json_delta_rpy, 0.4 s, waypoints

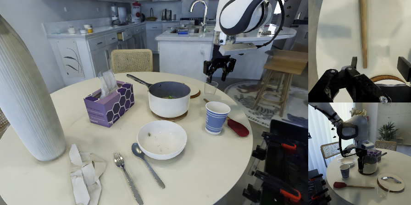R 452 -221 155, 0 -4 -100, 69 73 -3, 64. Camera 300 504 435, 50 -71 -50, -82 -57 -2

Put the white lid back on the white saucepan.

{"arm": {"position": {"x": 84.7, "y": -44.3, "z": -6.7}, "rotation": {"roll": 1.2, "pitch": 1.1, "yaw": -5.4}, "grip": 0.83}}
